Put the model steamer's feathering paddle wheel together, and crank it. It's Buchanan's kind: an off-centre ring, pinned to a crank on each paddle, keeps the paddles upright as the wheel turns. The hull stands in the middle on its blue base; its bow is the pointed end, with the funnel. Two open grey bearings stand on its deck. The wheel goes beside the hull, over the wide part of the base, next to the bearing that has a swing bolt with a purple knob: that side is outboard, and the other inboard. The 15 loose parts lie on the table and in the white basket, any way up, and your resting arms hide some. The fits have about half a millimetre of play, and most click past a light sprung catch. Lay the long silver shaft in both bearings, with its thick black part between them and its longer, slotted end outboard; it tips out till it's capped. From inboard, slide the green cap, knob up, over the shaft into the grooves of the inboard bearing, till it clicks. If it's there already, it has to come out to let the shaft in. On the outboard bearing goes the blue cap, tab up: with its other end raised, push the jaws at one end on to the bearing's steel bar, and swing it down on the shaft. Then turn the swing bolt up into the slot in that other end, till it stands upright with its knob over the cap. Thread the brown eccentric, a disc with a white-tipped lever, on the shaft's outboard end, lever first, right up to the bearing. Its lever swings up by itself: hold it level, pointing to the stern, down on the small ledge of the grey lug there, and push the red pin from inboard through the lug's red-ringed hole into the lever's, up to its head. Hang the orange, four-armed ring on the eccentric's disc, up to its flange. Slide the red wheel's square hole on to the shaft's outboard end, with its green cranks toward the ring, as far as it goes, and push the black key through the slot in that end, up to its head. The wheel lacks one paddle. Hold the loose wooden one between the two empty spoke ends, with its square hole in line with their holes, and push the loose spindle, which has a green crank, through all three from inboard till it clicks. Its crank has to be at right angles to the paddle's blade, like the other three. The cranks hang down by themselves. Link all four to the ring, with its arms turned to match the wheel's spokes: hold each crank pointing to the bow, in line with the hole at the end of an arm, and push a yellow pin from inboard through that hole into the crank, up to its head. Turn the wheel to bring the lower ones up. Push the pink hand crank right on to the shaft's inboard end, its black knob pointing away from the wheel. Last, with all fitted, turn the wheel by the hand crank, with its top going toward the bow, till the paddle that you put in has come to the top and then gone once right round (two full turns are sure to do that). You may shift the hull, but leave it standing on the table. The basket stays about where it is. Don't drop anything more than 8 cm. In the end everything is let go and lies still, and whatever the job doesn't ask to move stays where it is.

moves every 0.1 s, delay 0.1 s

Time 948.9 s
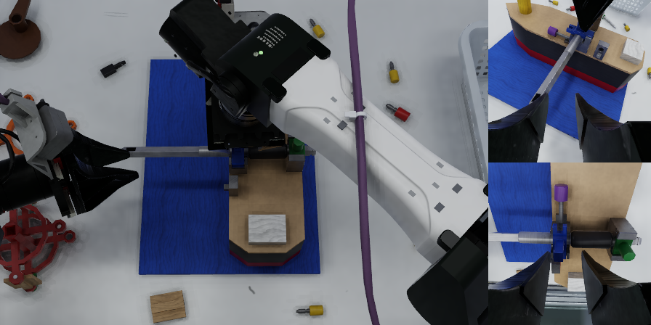C568 R500684333497595531600501508035 L467683325591514539541487410028

R496485504503501500500
R496486507504502500500
R497489513506503501500
R499492518508504500500
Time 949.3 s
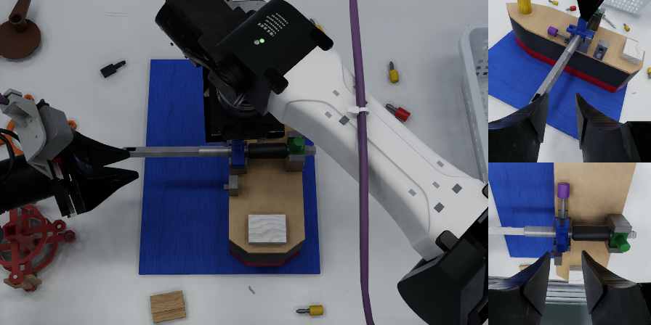C568 R500680334497595531600501508035 L467683325591514539541487410028

R500495522510504500500
R498497526513504500500
R498498530514505500500
R497499534516505501500
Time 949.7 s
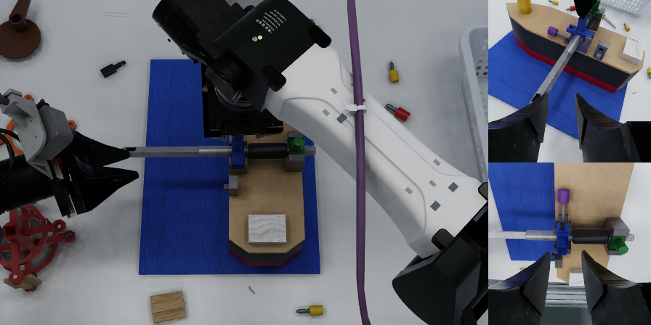C568 R499680336498594534600500507035 L467683325591514539541487410028

R497503534515505501500
R498507533515505501500
R499512528513505501500
R498513524511504501500
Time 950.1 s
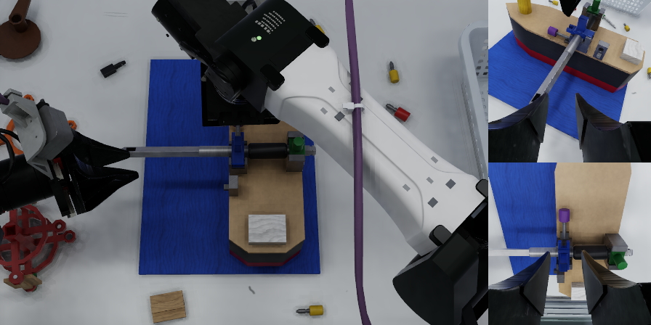C568 R499682341499591541600499505035 L467683325591514539541487410028

R498506521510503502500
R497500520511503503500
R498500518510503503500
R499502516509503502500
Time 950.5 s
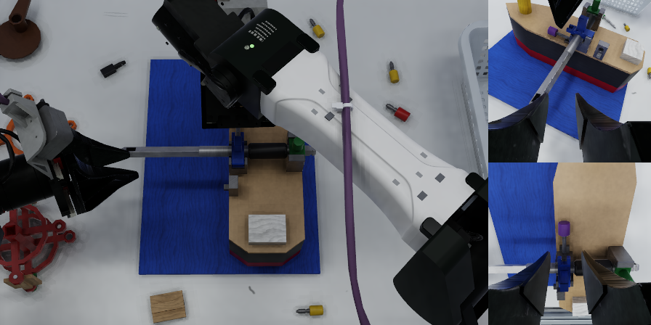C568 R499687343500591542600498504035 L467683325591514539541487410028

R499497515509503503500
R499495515509503503500
R500497515509503503500
R500495514509503502500
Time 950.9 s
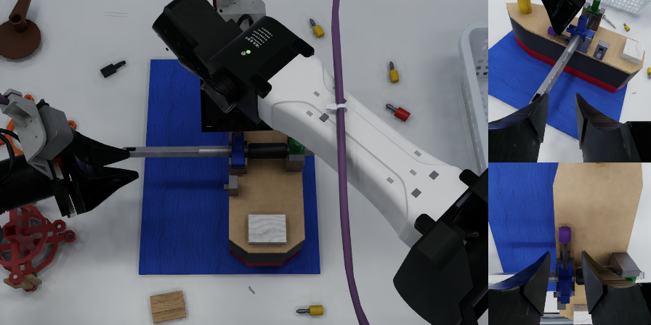C568 R499691344501591542600498504035 L467683325591514539541487410028

R501494514509503502500
R500491514509503503500
R500491514509503503500
R501490513508502503500
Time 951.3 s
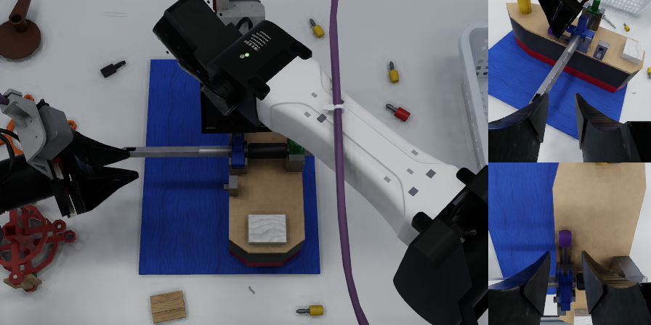C568 R499693344501591542600497504035 L467683325591514539541487410028

R501489513508502503500
R501488512508502503500
R501488512508503503500
R500488511508502503500
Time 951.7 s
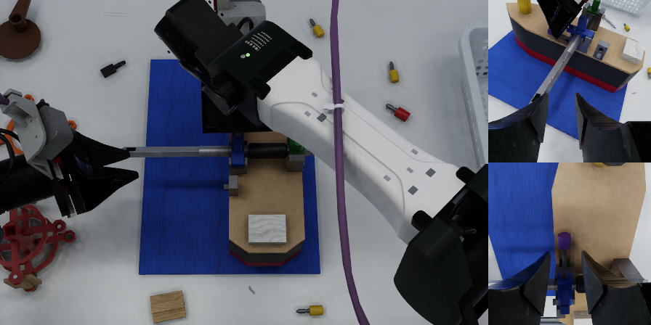C568 R499693344501590543600497504035 L467683325591514539541487410028

R500488511508502503500
R500488511508502503500
R500488511508503503500
R500487511508503503500
R500487511508503503500
R500487511508503503500
R500487511508503503500
R500487511508503503500
R500487510508502503500
R500487508506502502500
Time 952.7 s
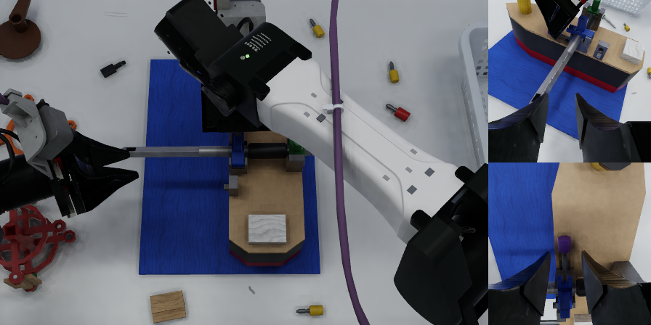C568 R499693346501589545600497503035 L467683325591514539541486410028

R500486506505501502500
R500488504504501502500
R499488504504501502500
R499488503503501503500
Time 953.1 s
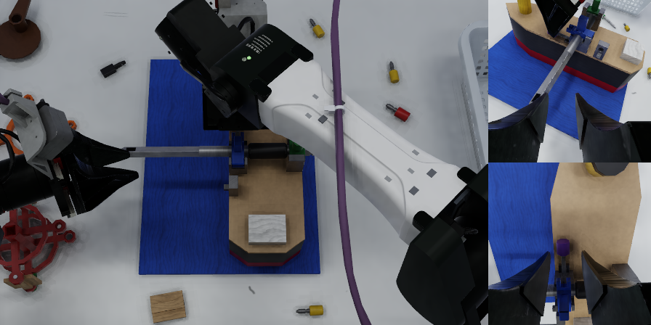C568 R499693346501589546600497503035 L467683325591514539541486410028

R499489503503501503500
R499489502503501502500
R499489502503501502500
R500489502502501502500
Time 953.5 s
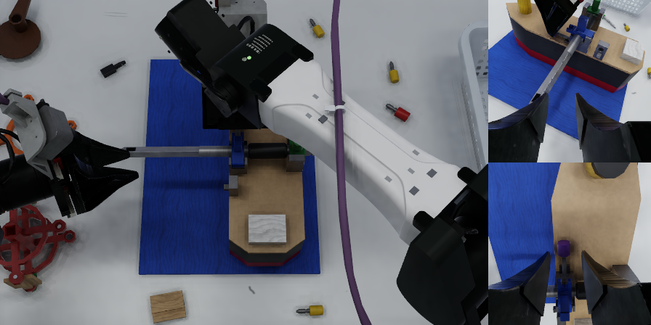C568 R499692347501588547600497502035 L467683325591514539541486410028

R500490501502501502500
R499489501502501502500
R500489501502501502500
R500489501502501502500
R499489501502501502500
R500489501502501502500
R499489501502501502500
R500489501502501502500
R500489501502501502500
R500489501502501502500
R499489501502501502500
R500490501502501502500
R500490501502501502500
R499490501502501502500
R499491501
R500491501
R499491501
R499492501
R500492501
R500492501
R500491501
R499492501
R500496502
R500499502501500501500
R500502503
R501505503501499500500
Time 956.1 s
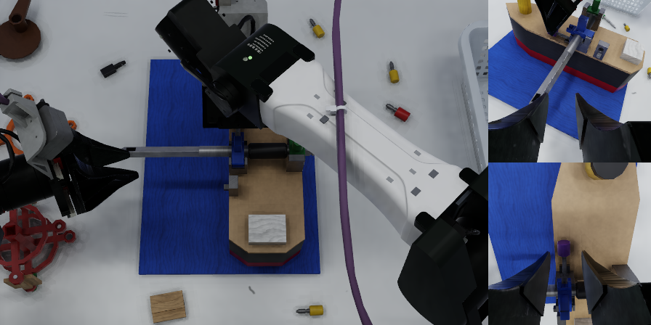C568 R499692347501588548600498502035 L467683325591514539541486410028

R501505502
R499506502
R498505503
R498503504
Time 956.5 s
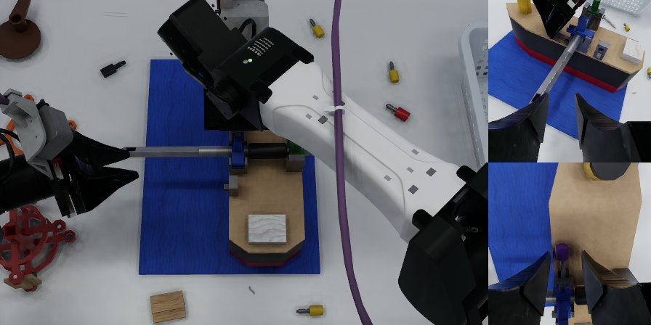C568 R499694347501588547600497502035 L467683325591514539541486410028

R498503503
R499502502
R500503501
R500503501
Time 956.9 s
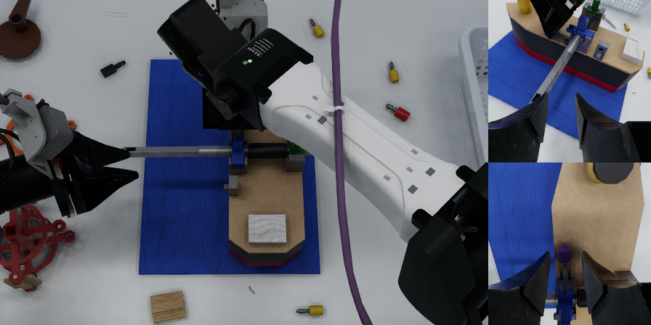C568 R499694348501588548600498502035 L467683325591514539541486410028

R500503501
R500502501
R500502501
R500502501
R500502501
R500502501
R500502501
R500502501
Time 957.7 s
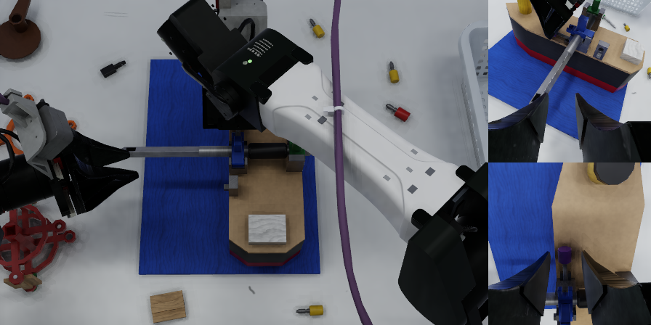C568 R499694348500587548600498502035 L467683325591514539541486410028

R501502500
R501502500
R501503500
hold
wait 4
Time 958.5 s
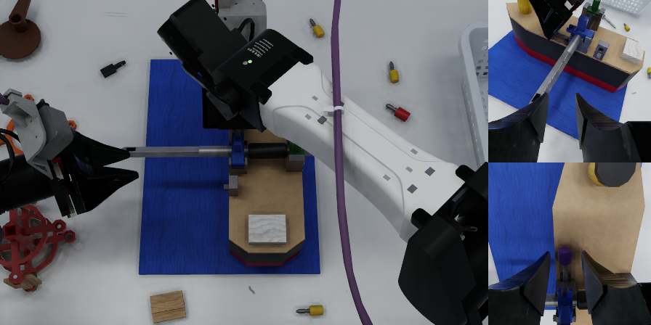C568 R499695348500587549600498503035 L467683325591514539541486410028

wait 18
R499501499500501501500
R498501499499503502500
R498501499499503502495
R498500499499502502495
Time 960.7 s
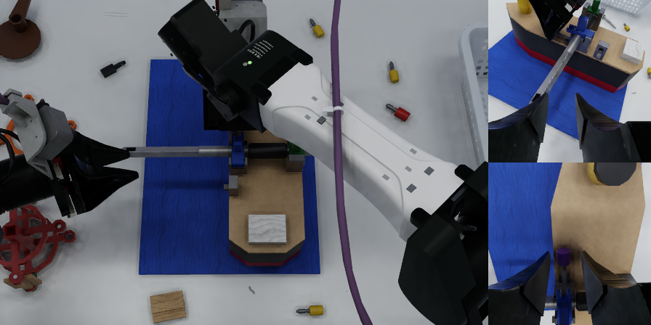C568 R499695348501588548600498503035 L467683325591514539541486410028

R498499499499502502495
R498500499499502502495
R498500499499502502495
R498499499499502502495
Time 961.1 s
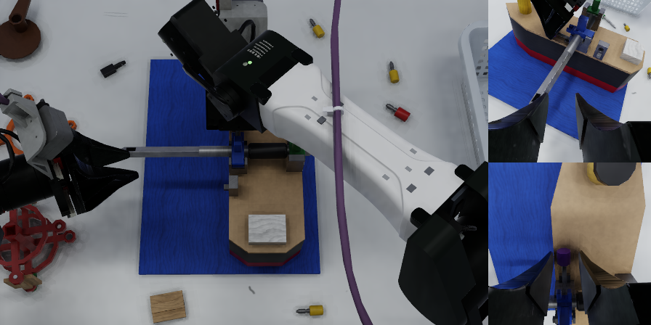C568 R499695348501588548600498502028 L467683325591514539541486410028

R498500499499502502495
R498500499499502502495
R498500499499502502495
R498500499499502502495
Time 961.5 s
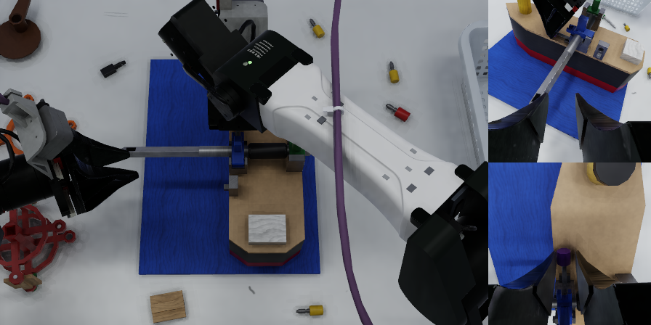C568 R499695348501588548600498502021 L467683325591514539541486410028

R498500499499501502495
R498500499499501502495
R498500499499501501495
R498500499499500501495
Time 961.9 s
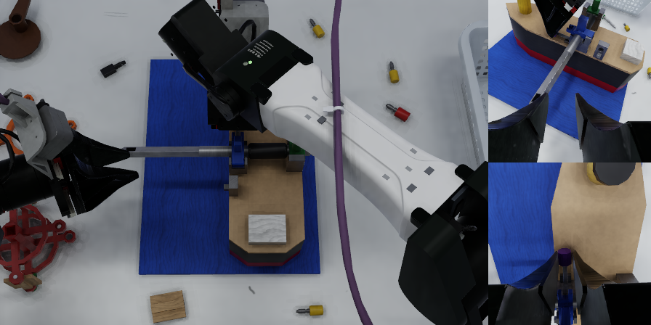C568 R499695348500588548600499501015 L467683325591514539541486410028

R499499499500500501495
R499500499500500501495
R499500499500500501495
R499500499499500501508
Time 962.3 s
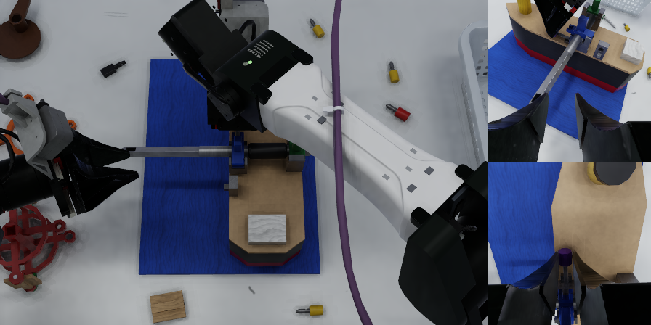C568 R499695348500588548600499501015 L467683325591514539541486410028

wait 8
R500497499
R500494500500500500500
R499491498
R498488497
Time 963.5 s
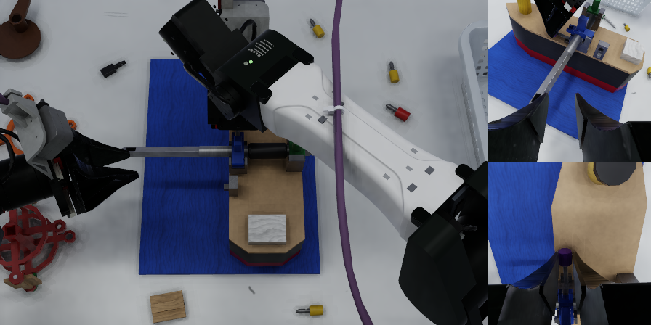C568 R499695348500588548600499501015 L467683325591514539541486410028

R499485496
R499482496
R499482495
R499482494
R499482493
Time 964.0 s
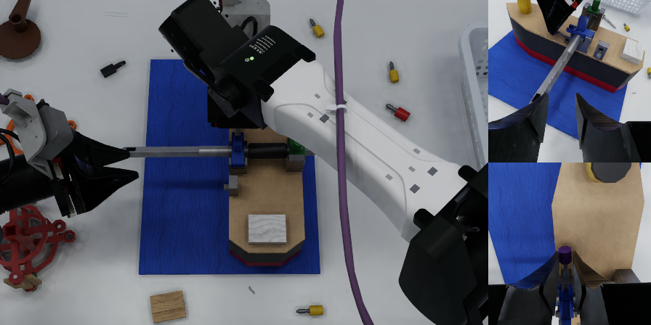C568 R499694347500588547600500500015 L467683325591514539541486410028

R499481492
R500480492
R500479492
R500480493
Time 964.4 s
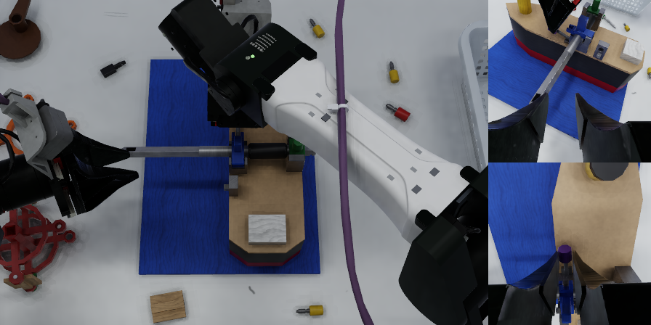C568 R499693347500588547600500500015 L467683325591514539541486410028

R500481493503499499500
R500481493503499499500
R500481493503499499500
R500481493503499499500
R500481493503499499500
R500481494
R500483494
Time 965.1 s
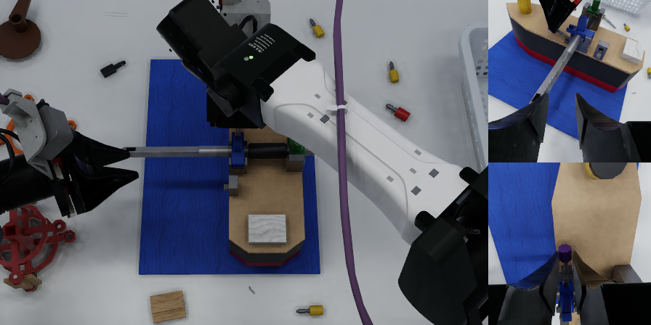C568 R499691346501588548600499500015 L467683325591514539541486410028

R500486497
R500491500
R498496504501499501508
R498501505
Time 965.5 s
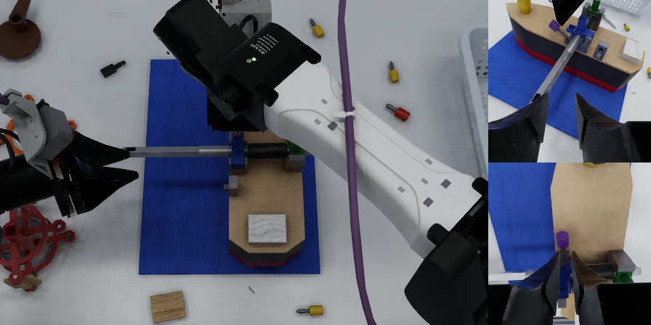C568 R499687344501588548600498501013 L467683325591514539541486410028

R498502506
R497504506
R497505506501500501508
R497505506
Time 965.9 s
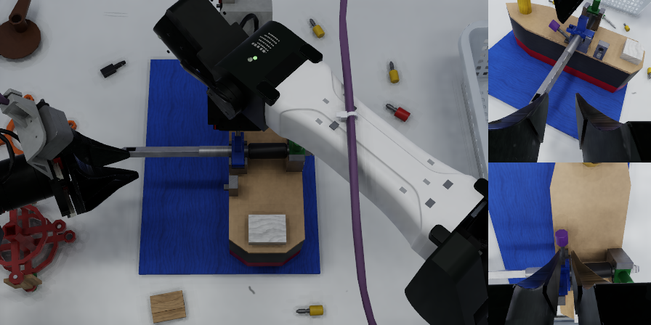C568 R500687344501588548600498501011 L467683325591514539541486410028

R497505506
R497505506
R497505506501500501508
R497505506
